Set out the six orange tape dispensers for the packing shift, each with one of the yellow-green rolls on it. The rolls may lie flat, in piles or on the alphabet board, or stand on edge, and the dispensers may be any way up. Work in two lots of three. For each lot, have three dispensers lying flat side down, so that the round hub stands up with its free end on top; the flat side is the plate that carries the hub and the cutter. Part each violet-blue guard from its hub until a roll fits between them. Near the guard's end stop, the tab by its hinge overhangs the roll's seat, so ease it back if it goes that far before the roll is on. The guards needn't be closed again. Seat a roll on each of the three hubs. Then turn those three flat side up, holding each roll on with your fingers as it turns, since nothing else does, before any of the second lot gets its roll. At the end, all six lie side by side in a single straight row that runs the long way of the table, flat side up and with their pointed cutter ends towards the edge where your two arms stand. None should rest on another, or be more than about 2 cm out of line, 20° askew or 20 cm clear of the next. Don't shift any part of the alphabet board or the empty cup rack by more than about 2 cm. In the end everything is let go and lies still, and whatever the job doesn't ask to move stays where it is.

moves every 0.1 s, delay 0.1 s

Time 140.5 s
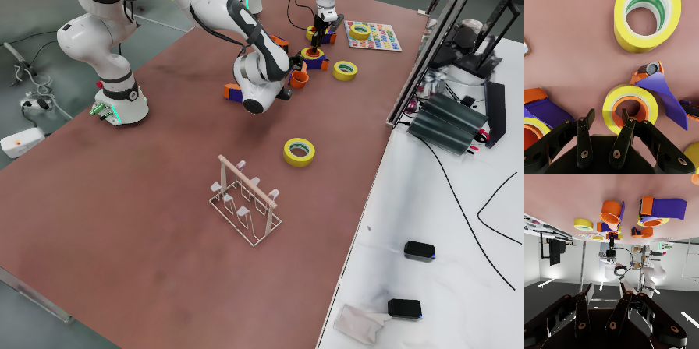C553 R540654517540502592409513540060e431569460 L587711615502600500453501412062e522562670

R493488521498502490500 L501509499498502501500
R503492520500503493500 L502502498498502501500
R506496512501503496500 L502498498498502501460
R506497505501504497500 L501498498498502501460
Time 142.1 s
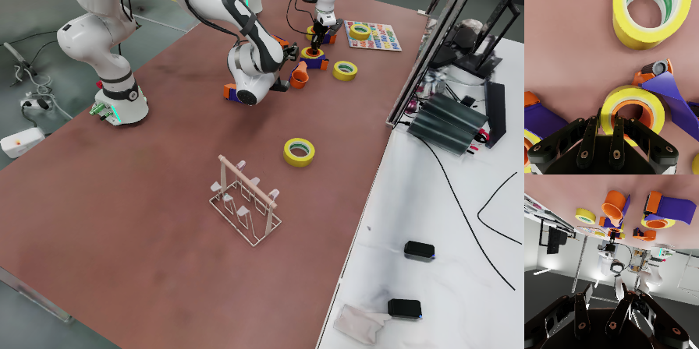C553 R537651524542501591412526540065e427565464 L587715616502600499451500413028e524565668

L499499499
L499491499
L499484499
L499463498499499501490
L498443499499498501490
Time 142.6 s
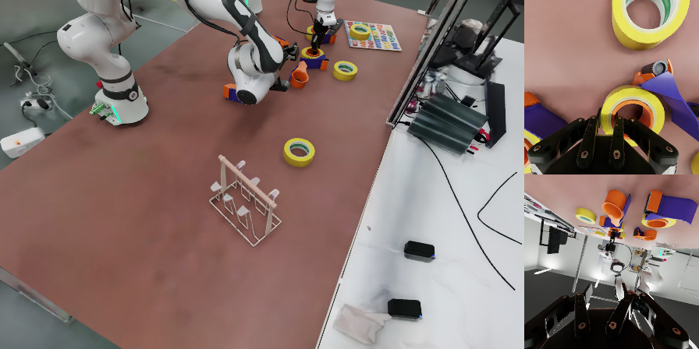C553 R537651524542500591412526540065e427565464 L587714615502600498451500413028e523564669

L491431493495488504490
L484426488491479505490
L471433476486462512490
L460443467481449519490
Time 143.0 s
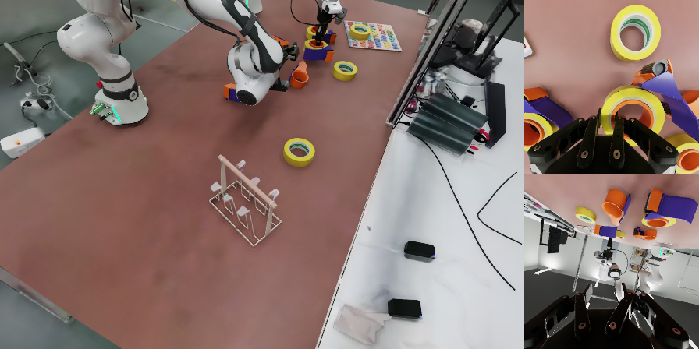C553 R537651524542500591412526541065e427565464 L587699610498600491462491408028e520558676

L452452460480441527490
L449456457480438532490
L450455455483438539490
L452453455484440544490
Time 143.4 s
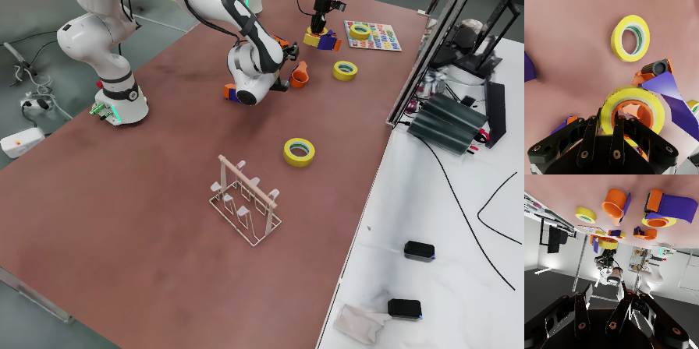C553 R537651524542500591412526541065e427565463 L574685594485592463524467409028e517553683

L454451456487444550490
L456449455488447554490
L457449454491451559490
L458448453492455563490
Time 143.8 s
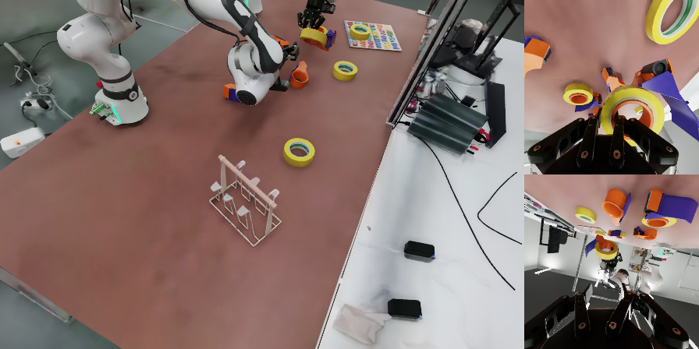C553 R537651524542500591412526541065e427565463 L560673578472572437583484446028e515552685

L458449451494461567490
L459450451495466569490
L460452450497473572490
L461456449498478574490
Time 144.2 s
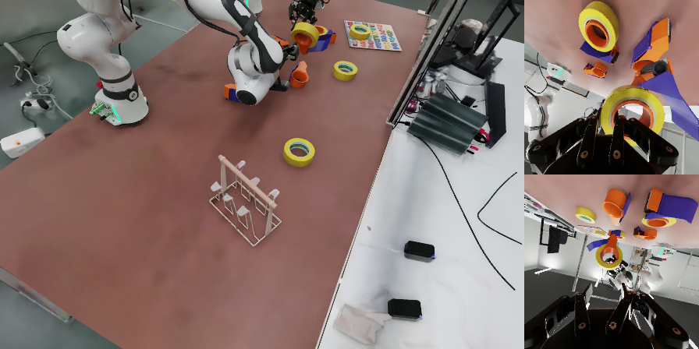C553 R537651524542500591412526541065e427565463 L547659562463542417589543483028e515552685

L464462451499485571490
L467467454500491568490
L476476465500496553490
L483482475501499540490
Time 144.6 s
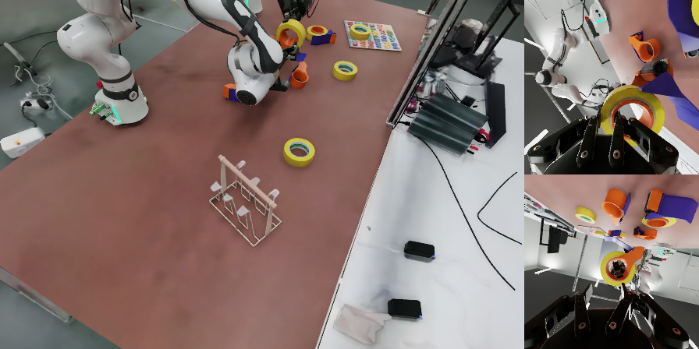C553 R537651524542500591412526541065e427565463 L535646547460511409542590492028e517555680

L492489487502500525490
L497492495502501515490
L498494499502501509490
L498494501501501507490
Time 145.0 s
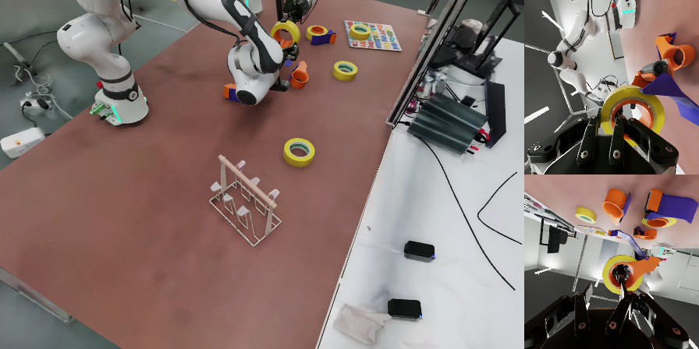C553 R537651524542500591412526541065e427565463 L532644542460501408522597492028e519557676

L497495501501502507490
L495495501501502507490
L495496501502502506490
L495497501502502506490
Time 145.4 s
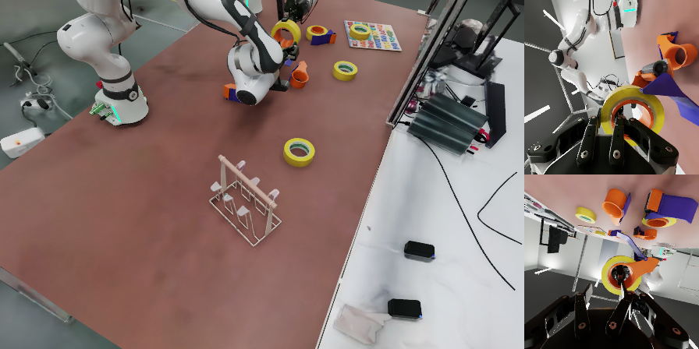C553 R537651524542500591412526541065e427565463 L533644542460501408521597491028e519557676

L495497501502502506490
L495497501502502506490
L495497501502502506490
L495497501502502506490
L495497501502502505490
L497498501501502503490
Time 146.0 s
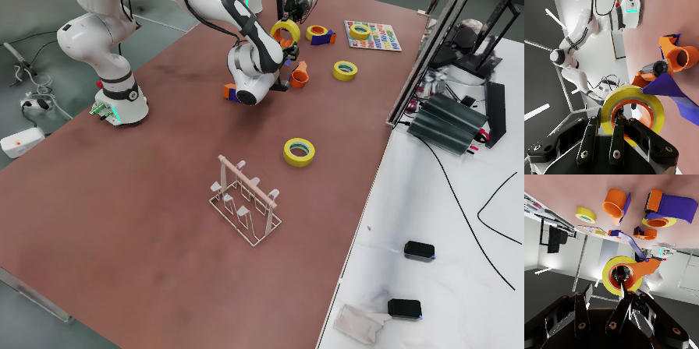C553 R537651524542500591412526541065e427565463 L532643542460500409518598492028e519557676

L498499501
L498499502
L498500502
L498500502
L498500502
L498500502
L498501502
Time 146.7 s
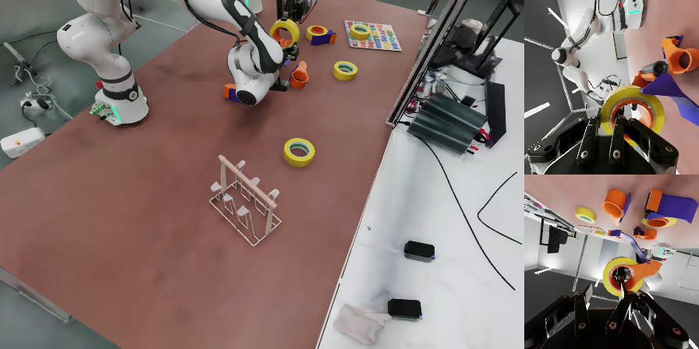C553 R537651524542500591412526541065e427565463 L532643542459499409516598492028e519557676

L499501502
L499501502
L499501502
L498501502
L498501502
L498501501
hold
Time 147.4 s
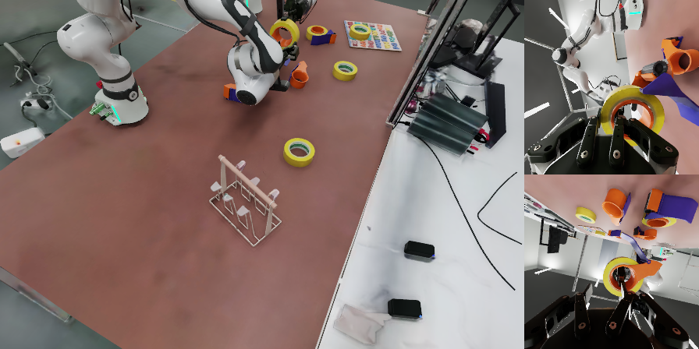C553 R537651524542500591412526541065e427565464 L532643542459500409515599492028e519557676

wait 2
R506500511500499499500
R511499521500498497500
R516498531501497496500
R522498537501496496500
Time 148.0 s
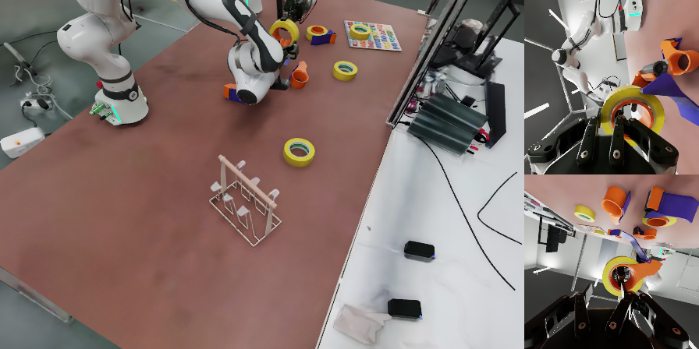C553 R537650526540499591412527539065e428565464 L532643543458500409516598493028e519557676

R523500531502498497500
R523502523
R520503516
R518503512
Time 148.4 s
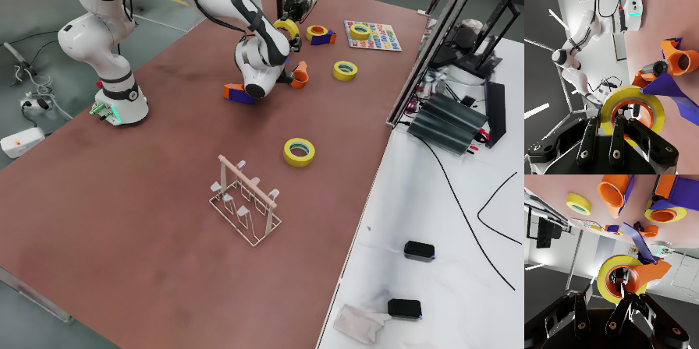C553 R539649536537498593411529536065e431567466 L532643542458500409516598493028e519557676

R517502512
R517501513
R515501511
R514501508
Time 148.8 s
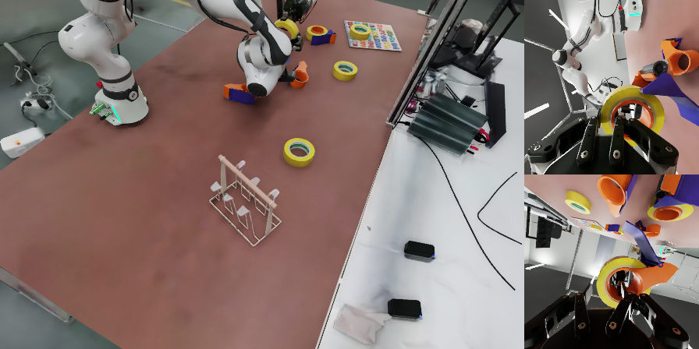C553 R541650538537497593411529536065e433568466 L532643542458500409516598493028e519557676

R513502504500501500460
R512502502500502500460
R512502502500502500460
R511502502501501500460
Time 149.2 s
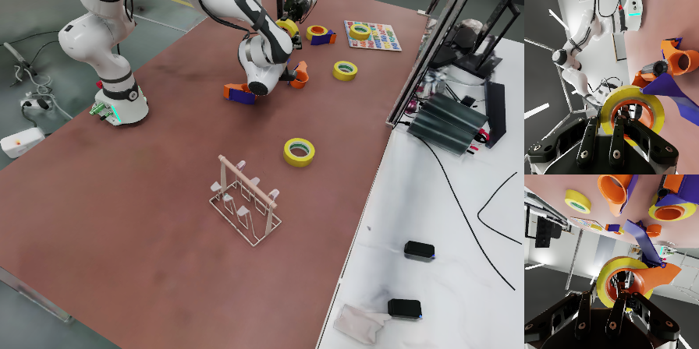C553 R542649539537497593412529536038e433568466 L531643543458500409516598493028e519557676

R508502504501500500469
R508502504501500501469
R508502504501500501470
R508502504
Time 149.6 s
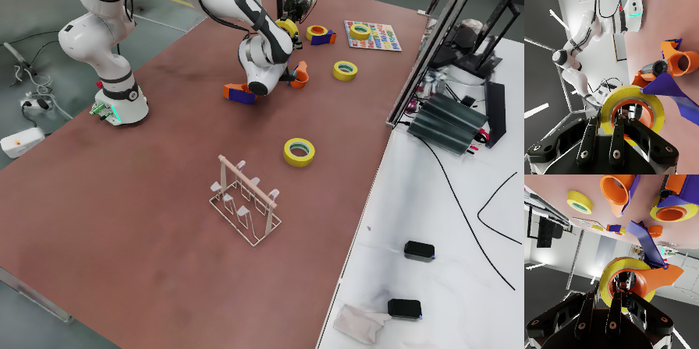C553 R543650539538497593412530537030e433568466 L531643543458500409515599493028e519557676

R508501504
R508501504
R508501504
R507501504
R506501504
R506501504
R506501504
R506501504
R506501504
R506501504
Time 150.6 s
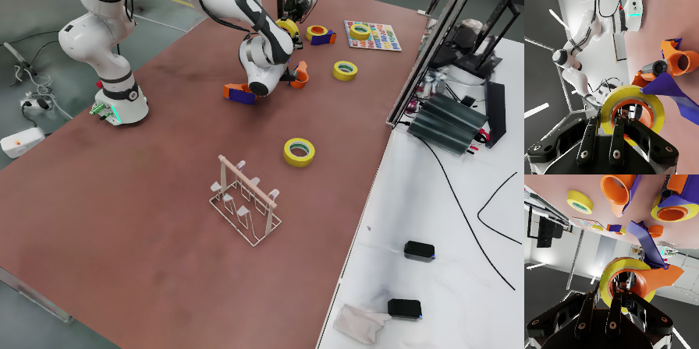C553 R543650539538497593412530537029e433569466 L532643543458500409515599493028e519557676

R505501504
R504501503 L498500499
R503501503 L496500499
R502501503 L495500499
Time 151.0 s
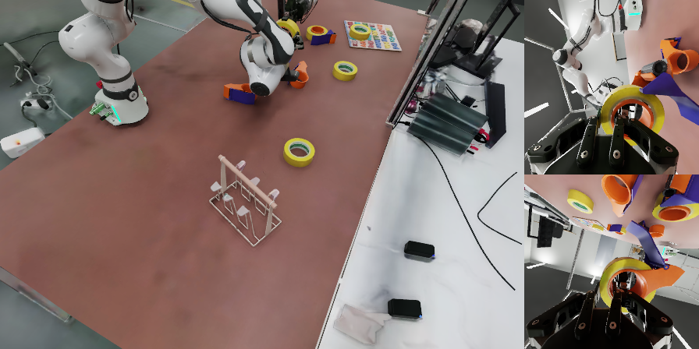C553 R544650539538497593412530537029e434570466 L533643543458500409515599493028e519557677

R502501502 L495499499
R502501502 L495499499
R501501502 L495499499500500500533
R501501502 L495499499500500500533
R501501502 L495499499500500500533
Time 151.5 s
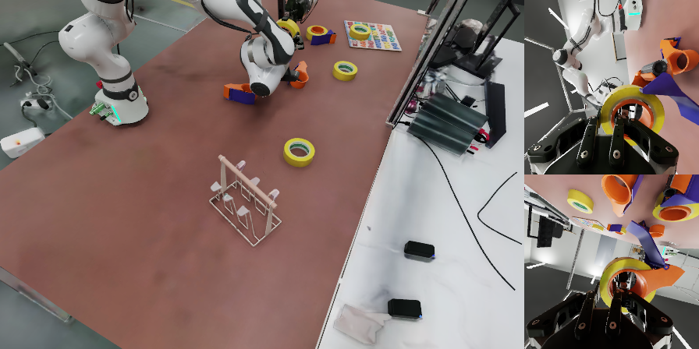C553 R544650539538497592412530537028e434570466 L533643543458500409515599493033e519557677

R501498502501500501472 L496501500500500500523
R501493499501500500472 L498504502501499500510
R502492496501501500472 L500506503
R501491495 L500506503
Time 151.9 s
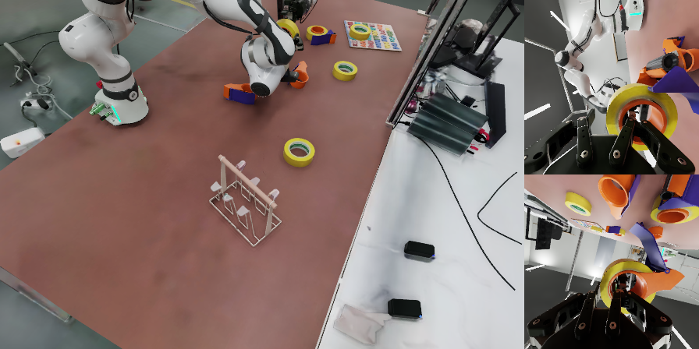C553 R544652541538498593412529537027e435571466 L532642542458499409516598492061e519557676

R501491495 L500506503
R500491496 L500506503
R500491496 L500506503
R500491496 L500506503
R500491496 L500505503
R500491496 L503504509
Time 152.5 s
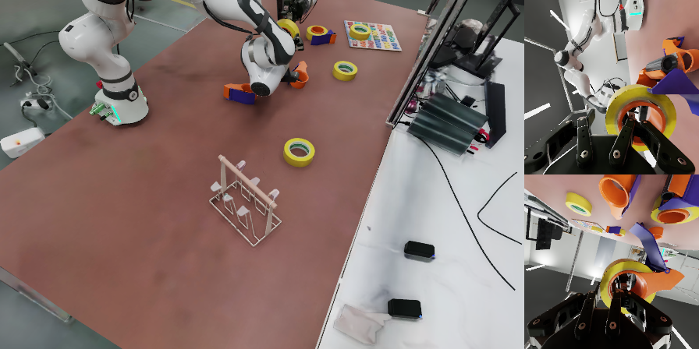C553 R544652541538498593412529537027e435571466 L532642542458499409515598492061e519557677

R500491496 L507502515
R496492490 L515501530
R492494484 L521498544
R489493480 L520497546500501498500
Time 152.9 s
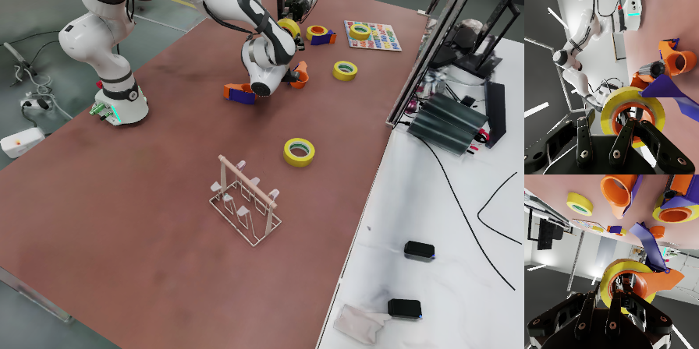C553 R545651540539497592412529538027e435571466 L534644545460500409515599493061e519557678

R486493479 L516497544500502496500
R484483484 L514502544501504485500
R482474490 L514507546501505475500
R476475487496497503490 L522516559502508459500
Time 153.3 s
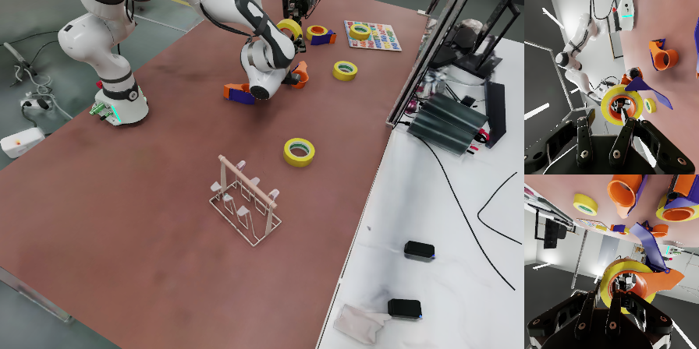C553 R546649534541495591413528540027e434570465 L540645557461503408523597493061e519554683

R469479481493496505490 L530522571503510446500
R456493463488496510490 L537525581504514439500
R445506446484496515490 L539525586504518436500
R436514431482497518490 L539525587504523436500
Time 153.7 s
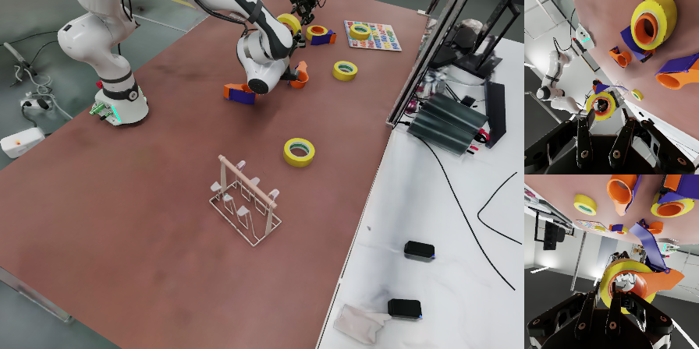C553 R543643528539501592411525538027e427564466 L550653575460527413570571490061e517550692

R432517424480498520490 L539526587504528437500
R429517423480499521490 L539527586505533439500
R429516425480499521490 L540528585507537441500
R429516428480500521490 L541529585508541444500
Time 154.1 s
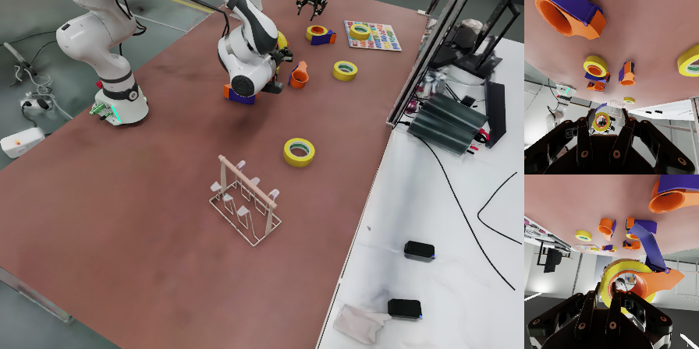C553 R528649505536525590407512534027e415556467 L563662601465557425593514467061e513546702

R430516429480501521490 L542528584509544446500
R431516429480502520490 L542528584510548451500
R432516428480503520490 L543527584512551454500
R433516427480504520490 L543527585514555458500
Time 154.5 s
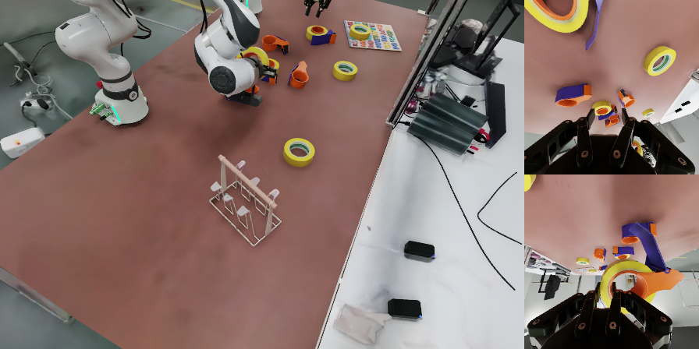C553 R511654482530549582406499535027e404552469 L576672625474580446564472428061e512545707

R434517427479504520490 L544527585516557461500
R435517427479505519490 L544527584518559466500
R436517427478505518490 L545528584520560470500
R435517427478506518490 L543527578520557477500
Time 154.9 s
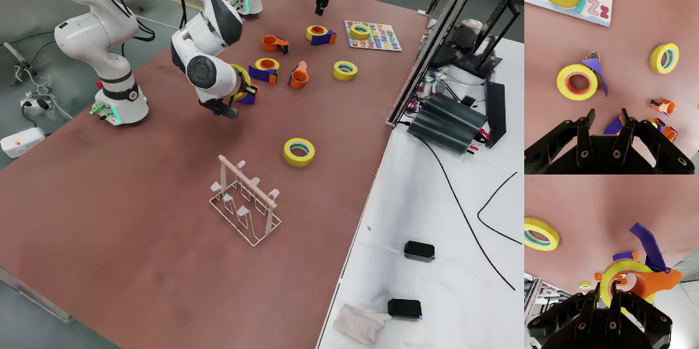C553 R495659458522569569410488541027e397549471 L588681650486595472499472404061e513545709

R435516426478506517490 L541527572520553482500
R435516426478507517490 L533529555517540488500
R435516426478507516490 L526531540513529492500
R435516426477507516490 L518530524509517495500
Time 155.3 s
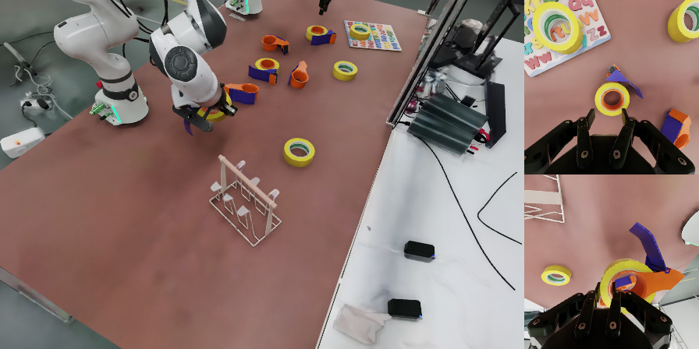C553 R479665435514585551416482552027e393549471 L598688669497600493449493414061e516546708

R435515427477507515490 L513527515506510497500
R435514427477507515490 L511518511505505498500
R435514427477508514490 L509510509504503499500
R436514428477507513490 L509504507503503499500
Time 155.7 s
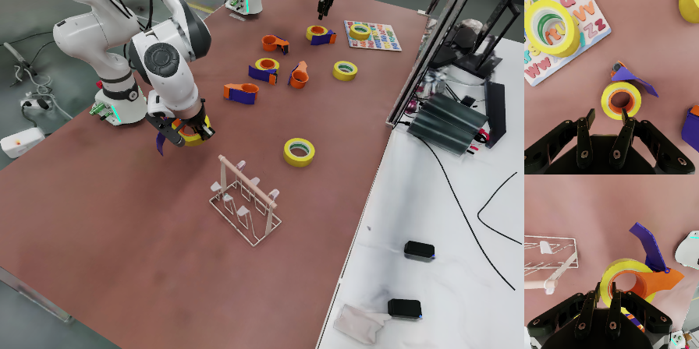C553 R463670411504595530425483564027e391548471 L599695672498600498442497419061e521548704

R437516430477507513490 L509501506503503499500
R445524441480505511490 L510500506502503499500
R453533451483504509490 L510500506503502499500
R467548469489501507490 L510500506503502499500
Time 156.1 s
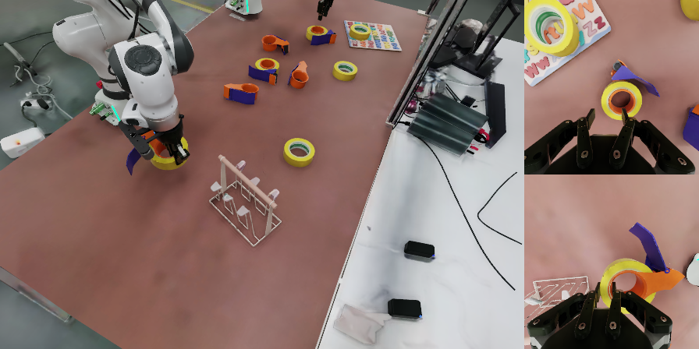C553 R448675390496600508434491575027e390549469 L599696672498600498441497419061e521548704

R477561481493499506490 L510500506503502499500
R485565491497497505490 L510500506503502499500
R489565494498496504490 L510500506503502499500
R490551495499496504490 L510500506503502499500
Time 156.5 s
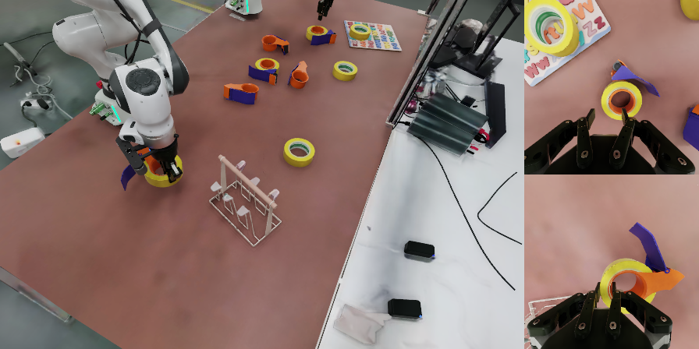C553 R443690385494600502438495578027e394551462 L599696672498600498441497419061e522548704

R489536495499495504490 L510500506503502499500
R489519495499495504490 L509501505
R490507494498495503490 L507501505
R491500493498495503490 L504502503
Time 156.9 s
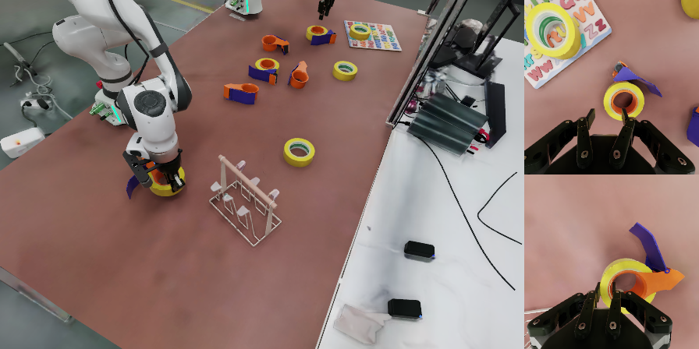C553 R443702385493600503438494578027e399554454 L601696673499600499439499421061e522548704

R491499493498495503490 L501502502
R491499494498495503490
R490500495498495503490
R490500495498495503490
R490500495498495503490
R490500495498495503490
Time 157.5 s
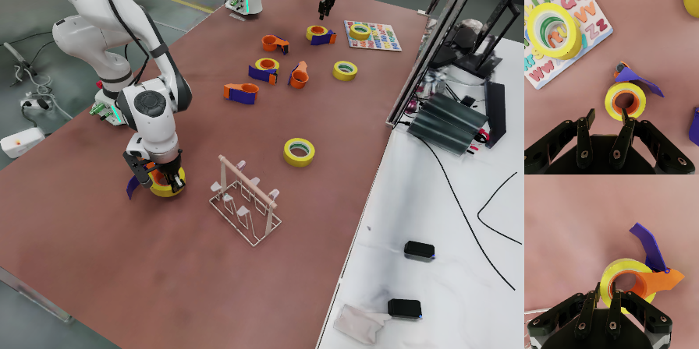C553 R443702385493600502438494578027e399554454 L601696674499600500439500421061e522548704

R490500495498495503490
R491500496499496503490
R494500499499497502490
R498500501
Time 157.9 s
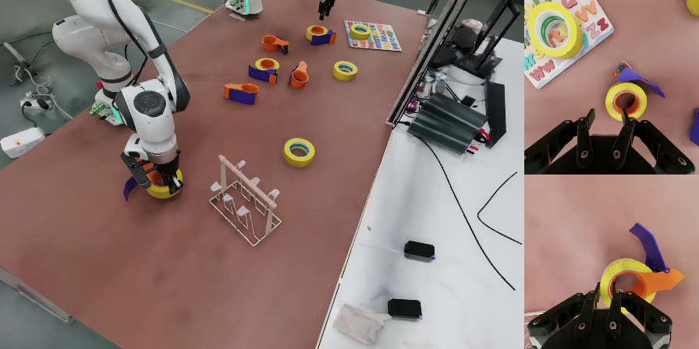C553 R441702383491600500436494576027e399554454 L601696674499600501439500420061e523548703

hold
hold
hold
hold
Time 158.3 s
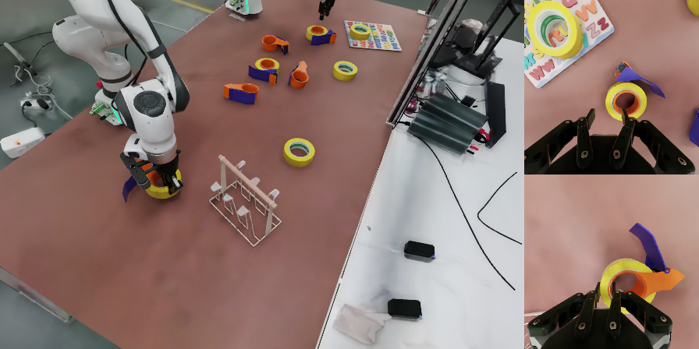C553 R441702383491600500435494576027e399554454 L601696674499600501440500420061e523548703

hold
hold
R498500501
R498500501
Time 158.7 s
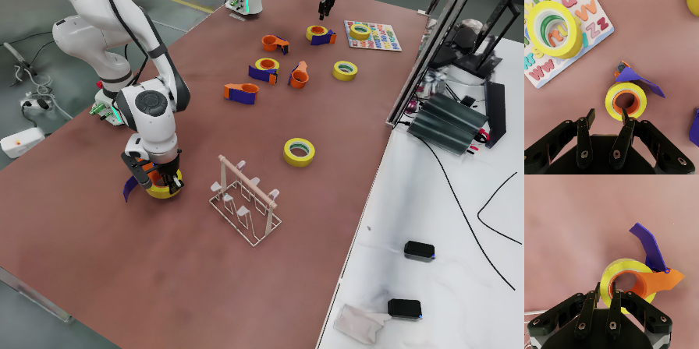C553 R441702383491600500434494575027e399554454 L601696674499600501440500420061e523548703

R498500501
R498500501
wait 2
R499504502501499500490 L500510499499500499500
R500508503501497500490 L501521499
R500512503502495500490 L501533499
R501516503502493500490 L501542499498501498500
R502516502502493500490 L501544498498501498500
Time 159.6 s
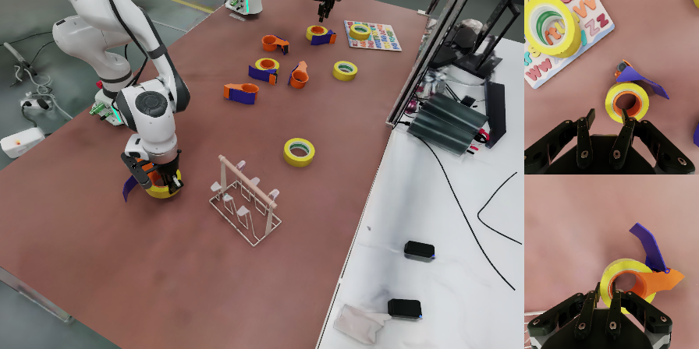C553 R441703384490599500433493574027e399555454 L601700674499600501440501420061e526550701

R502515501501494500490 L501543498498502498500
R502513499501495500490 L502533499498502498500
R503511498501496499490 L504523499497502498500
R503510498501497499490 L505512499497502498500
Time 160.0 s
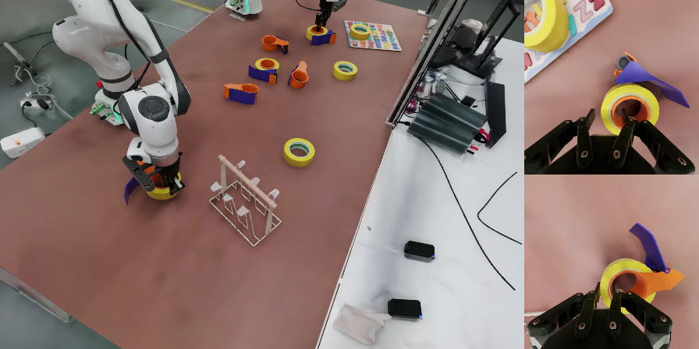C553 R440706385489599501431492572027e400556452 L600712674500600502439501420061e533555696

R503510497 L505505500497501499500
R503508497 L505501500497501499460
R503506497 L504499500498501498460
R503505497 L503500500498501499460
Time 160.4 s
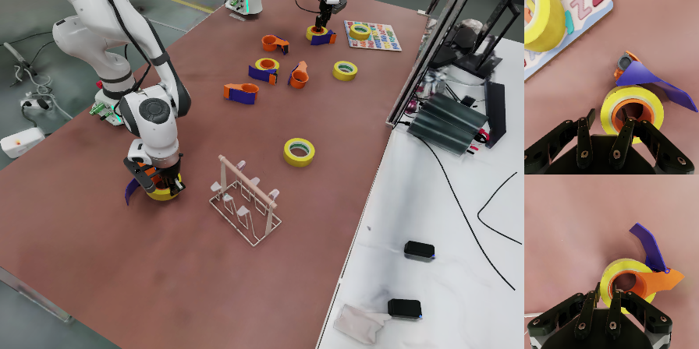C553 R440708385489599501431491571027e401556451 L601714674500600501439501421051e536556695

R503504497 L502500499498501499460
R503504497 L501500500498501499472
R503504497 L501501500498501499472
R503504497 L501501500498501499473
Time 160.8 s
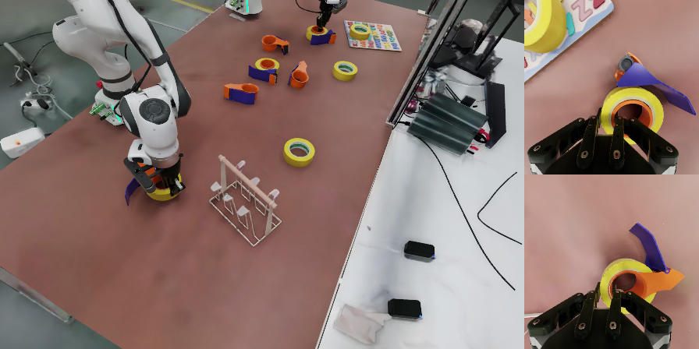C553 R440708385489599501430491571027e401556451 L601714673500600501439501421028e536556695

R503504497
R503503497
R503502497
R502500497
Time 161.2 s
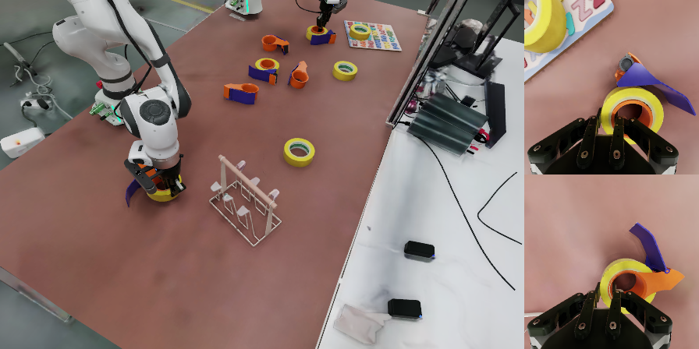C553 R440709385489599501429492570027e402557450 L601714673500600500439500421028e536556695

R502500498500500499523
R502500498500500499523
R501500499500500499523
R501500500501501500513
